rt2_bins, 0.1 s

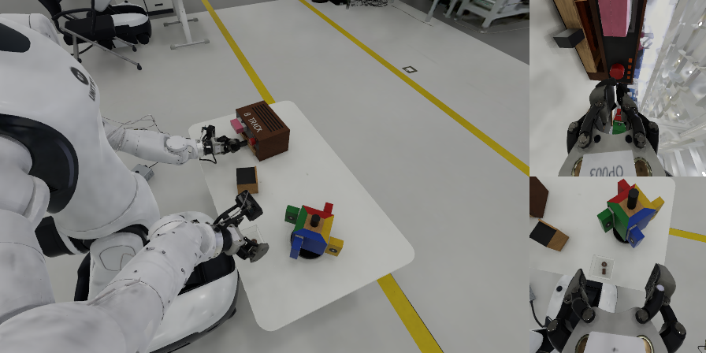R 374 -264 217, 73 15 -67, 21 -98 1, 110. L 479 211 100, 99 -3 -16, 16 0 99, 0. Camera 281 -559 865, 24 57 -78, 92 -39 0

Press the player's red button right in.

0 128 128 128 128 128 128 21 131 127 127 128 128 128 255
